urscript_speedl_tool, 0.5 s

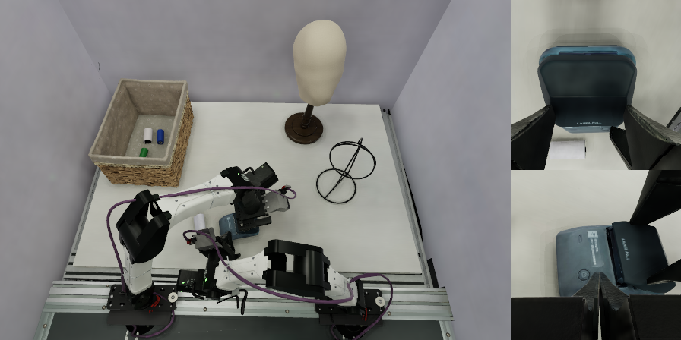R -83 934 319, 5 20 98, 90 -44 4, 0. L -28 922 363, 21 98 2, 19 -2 -98, 63. Camera 991, 0 86 51, 100 0 0

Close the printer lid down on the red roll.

speedl(in_tool([0.000, 0.000, 0.000, 0.00, 0.00, 0.00]), a=5) # right
rq_move(255) # right
speedl(in_tool([0.031, -0.001, 0.000, 0.00, 0.09, 0.00]), a=5) # left
rq_move(97) # left
